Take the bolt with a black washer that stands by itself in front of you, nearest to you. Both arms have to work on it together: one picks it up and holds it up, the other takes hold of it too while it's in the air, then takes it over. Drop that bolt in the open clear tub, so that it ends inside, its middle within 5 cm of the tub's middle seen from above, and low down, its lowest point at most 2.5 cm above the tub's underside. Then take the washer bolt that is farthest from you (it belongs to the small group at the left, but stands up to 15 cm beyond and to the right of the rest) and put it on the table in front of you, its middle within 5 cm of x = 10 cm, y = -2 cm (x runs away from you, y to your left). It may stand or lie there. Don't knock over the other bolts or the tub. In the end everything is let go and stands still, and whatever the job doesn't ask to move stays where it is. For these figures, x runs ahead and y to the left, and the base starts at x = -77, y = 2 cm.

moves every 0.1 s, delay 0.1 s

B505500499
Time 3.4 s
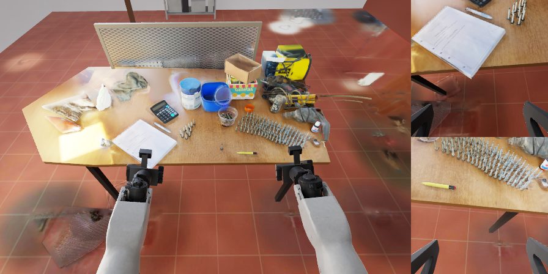C551 R588687361508562578598483504089e583656210 L441686358488561578598517502089e453656207 E500551

L503499501 B510500500
R502499500 L504499502 B515500500
L503500502 B518500500
L502500501 B520500500
L503500501 B520500500
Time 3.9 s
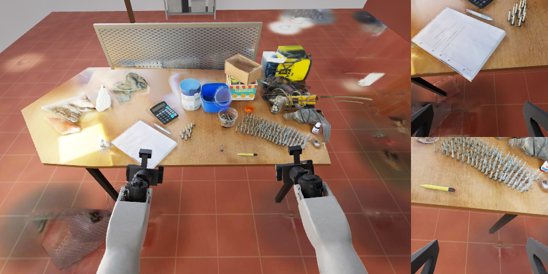C551 R584682362507562578598483505089e581651211 L438681357487561578598517503089e451651206 E500551

L502500501 B520500500
B520500500
B520500500
B520500500
B520500500
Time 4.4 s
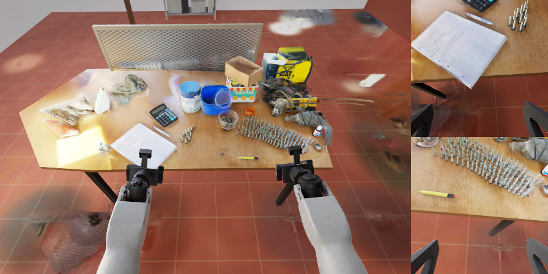C550 R586682365508562578598483504089e581651214 L440682363488561578598517501089e451651212 E500551

B520500500
B520500499
B520500500
B520500500
B520500500
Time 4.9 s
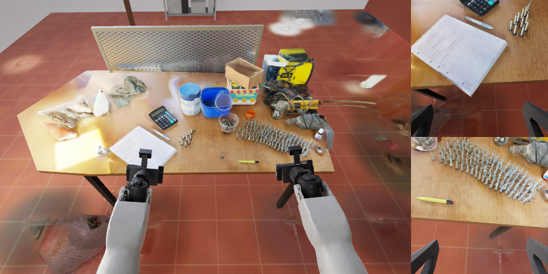C550 R584679368508562578599483503089e578649217 L438679366489561578598517501089e447649215 E500551

B520500500
B520500500
B520500500
B520500500
B520500500
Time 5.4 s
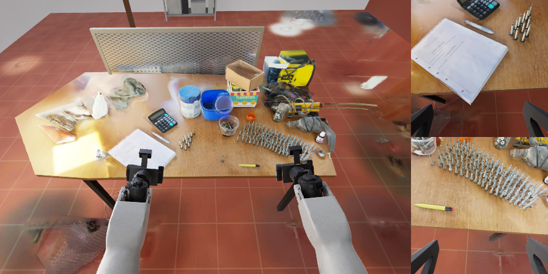C550 R587679363509562578599483502089e580649212 L441679363489561578598517500089e450649211 E500551

B520500500
B520500500
B520500500
B520500500
B520500500
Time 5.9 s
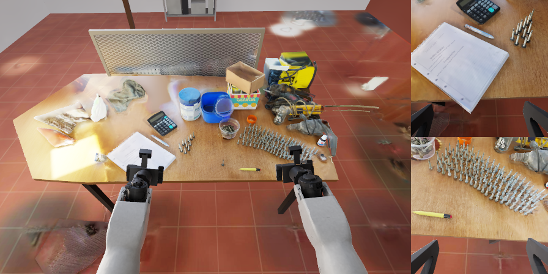C550 R585680361508562578598483503089e579649210 L438680358488561578598517501089e449649207 E500551

B520500500
B520500500
B520500500
B521500500
B521500500
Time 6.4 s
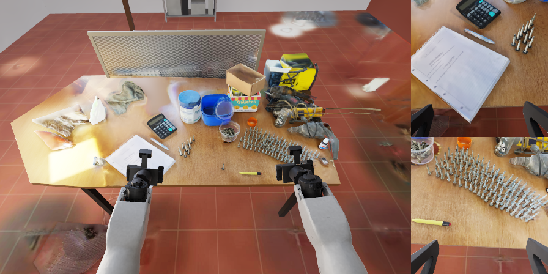C550 R585684362508562578599483503089e579653211 L438683360488561578598517501089e449653209 E500551

B521500500
B520500500
B520500500
B520500500
B520500500
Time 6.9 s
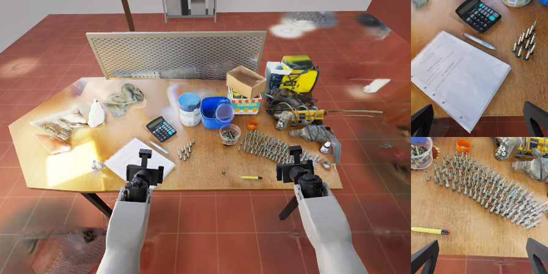C550 R585682363508562578598483503089e579651212 L438682361488561578598517501089e449651209 E500551

B520500500
B520500500
B520500500
B520500500
B520500500
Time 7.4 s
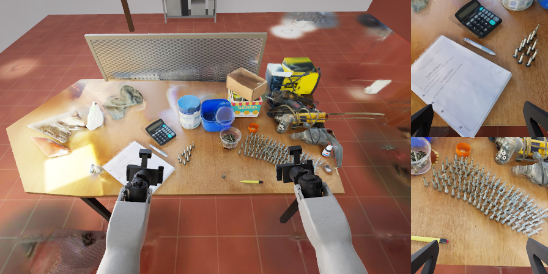C551 R584685360507562578598483504089e580654209 L438685357488561578598517502089e449654205 E500551

B520500500
B520500500
B520500500
B520500500
B520500500
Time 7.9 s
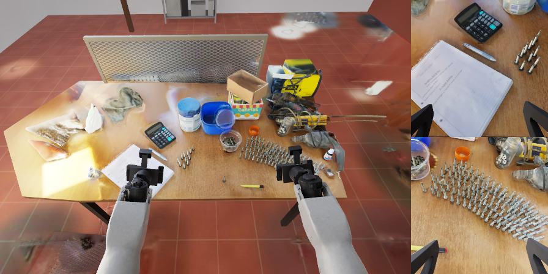C551 R584685362507562578598483505089e580654211 L437685358487561578598517502089e450654207 E500551

B520500500
B520500500
B520500500
B520500500
B520500500
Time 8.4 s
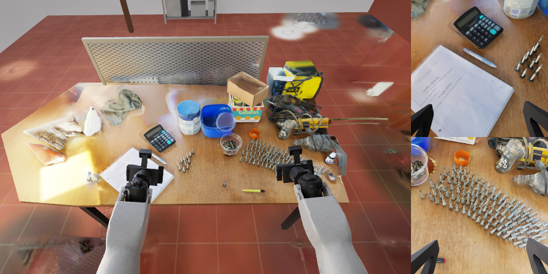C550 R585682365508562578598483504089e580651214 L438681362488561578598517501089e450651210 E500551

B520500500
B520500500
B520500500
B520500500
B520500500
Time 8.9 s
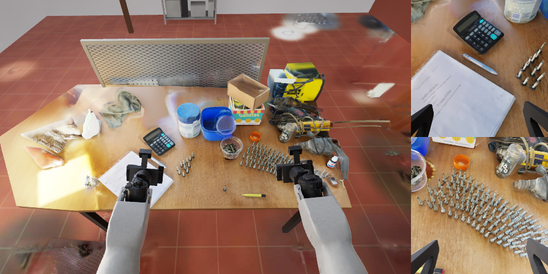C550 R585683366508562578598483503089e580652215 L439682364488561578598517501089e449652212 E500551

B520500500
B520500500
B520500500
B520500500
B520500500
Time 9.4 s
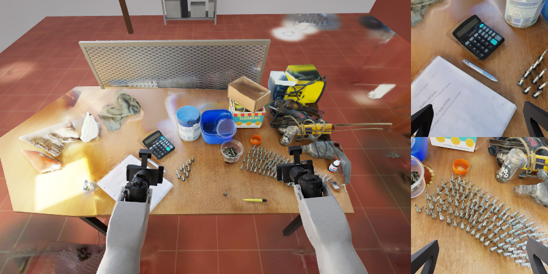C551 R588683364507562578598483504089e583653213 L441683360488561578598517502089e453653209 E500551

B520500500
B521500500
B521500500
B521500500
B520500500
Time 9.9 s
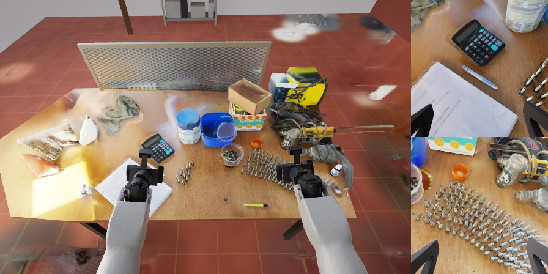C551 R586683364508562578599483503089e580652213 L440683362489561578598517501089e450652211 E500551

B520500500
B520500500
B520500500
B520500500
B520500500
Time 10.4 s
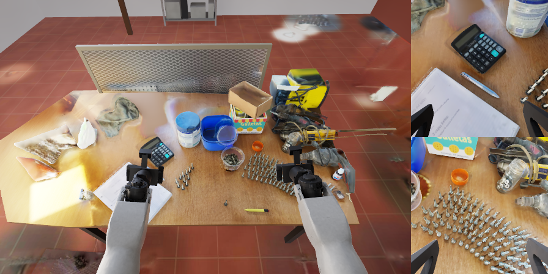C551 R585682363508562578598483504089e580652212 L439682360488561578598517501089e450652209 E500551

B520500500
B520500500
B520500500
B520500500
B520500500
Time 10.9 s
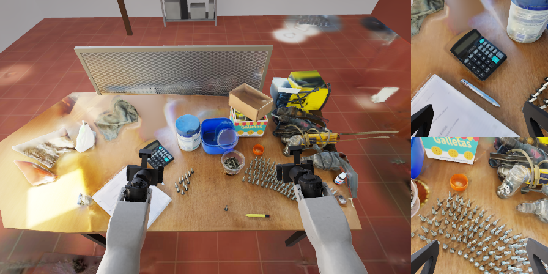C551 R582686361508562578598483504089e578655210 L436686358488561578598517502089e447655207 E500551

B520500500
B520500500
B520500500
B520500500
B520500500
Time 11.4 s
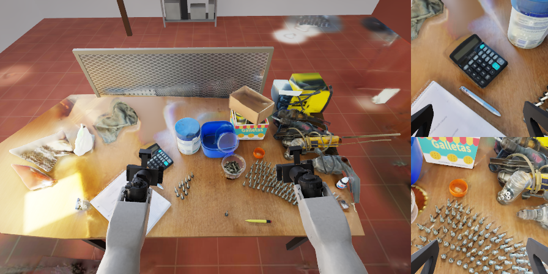C551 R586680365508562578598483504089e581649213 L440679362488561578598517502089e451649210 E500551

B515500500
B510500500
B506500500
hold
hold
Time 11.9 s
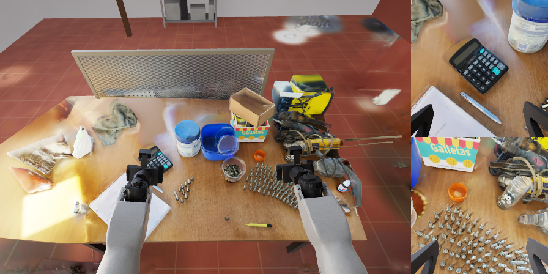C550 R588684362507562578598483504089e584653211 L441683359488561578598517502089e453653207 E500551

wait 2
R494504495502496502500 L510504492499503500500
R488507490503493503500 L521509485498506499500
R485513483503490504492 L530512479498509498492
R486515480504489504492 L530516475497510499492
R486513481504489504495 L527518474497509499495
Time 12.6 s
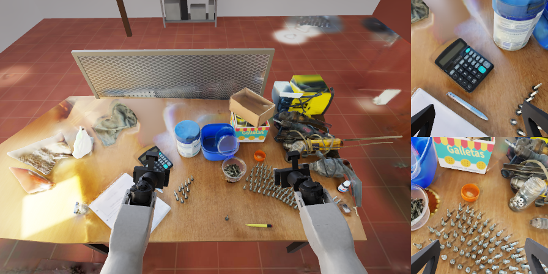C550 R583686358496559581598488513084e586652206 L451684355496562578599515493083e452653204 E500551

R492509486502493502500 L517511483498506500500
R490509487503493503494 L519509484499506499494
R486508487505491504494 L524510481498508499494
R484512484504490504500 L530512477498510499500
R491513485501493502500 L519512481498507500500
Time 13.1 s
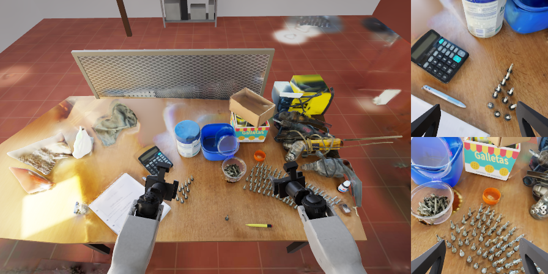C550 R576689352480551583596493528075e592651199 L463690347507564576597513480075e449652197 E500551

R491512486502493503495 L518512482498506499494
R487510485504491504495 L523511481498508499494
R485512483504489504500 L529512478498510499500
R491513486502493503500 L521511482498507499500
R492512486502493503494 L518511483498506500494
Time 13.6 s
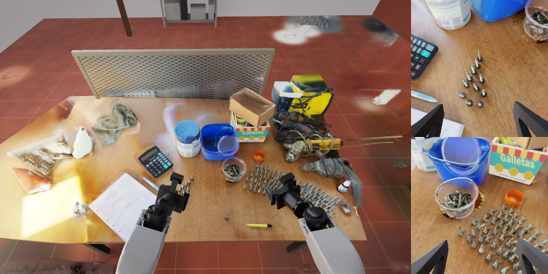C550 R569694345464545582591497541070e596649194 L475695338519567572594510467069e446651192 E500551

R487511485504491504494 L522511482499507500494
R485512483504489504500 L530513477498510499500
R491511487502493502500 L521511481498507499500
R491511486502493503494 L518510482498506499493
R487510485504491504494 L521510482498507499493
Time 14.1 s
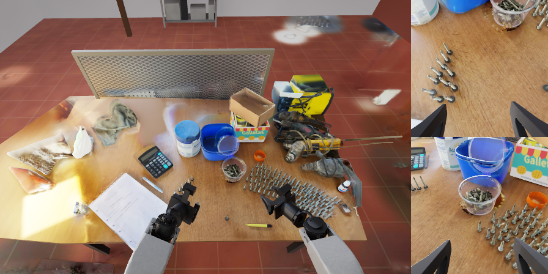C550 R563699339451538578584499554063e599648192 L486700330528568568589507455061e444650189 E500551

R485513482504490504500 L529513477498510499500
R491511488502493503500 L522511482498507499500
R491510488502493503495 L518512483498506499492
R488510486504491504494 L521512482498507500492
R485512483505490504500 L529514477498510499500
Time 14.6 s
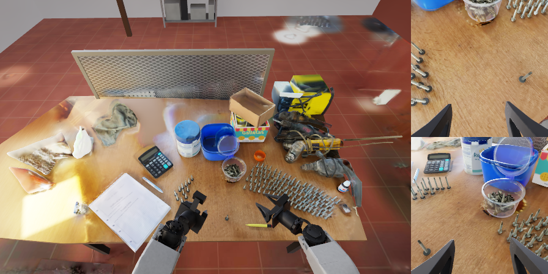C550 R557703332437529572576501565054e600648191 L497704323537569562583505445050e443649187 E500551

R491509489503493502500 L521510483498507499500
R491509490503493503495 L518512489499505499500
R488508488504491504495 L522515490499506500500
R489509488504491504500 L527517487498507499500
R491509489502493503500 L523512490498506499500
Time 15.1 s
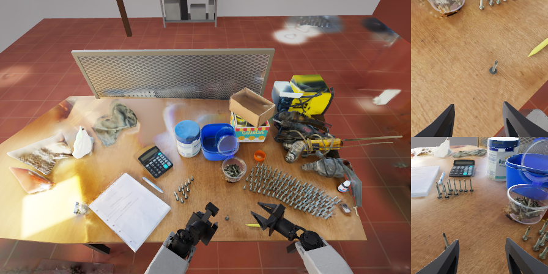C550 R550707325425520563565501576047e601648193 L509712313545571554576501435047e443649187 E500551

R494507493502496502500 L514509503
R496503496502497501500 L510509509
R496502497501497501500 L509509510
R497502497 L509507506
R498502498501498501500 L507506505
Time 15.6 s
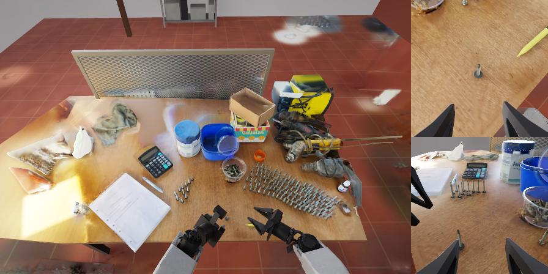C550 R547710321420516558559501581047e601648195 L516717314548571551573500432047e445650190 E500551

R498502498 L506505505
R498502498 L505505505501501500500
R498501498501498501500 L506504505
R498502498 L505504505
R498502499 L504503503
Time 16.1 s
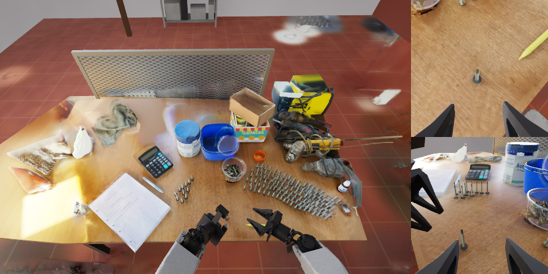C550 R546710320419514556557501582047e601649195 L518720316548571551573500431047e447651193 E500551

L503500502
L502499501
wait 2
L505502506500500500493
L509505510500500500493
L514508518500500500490
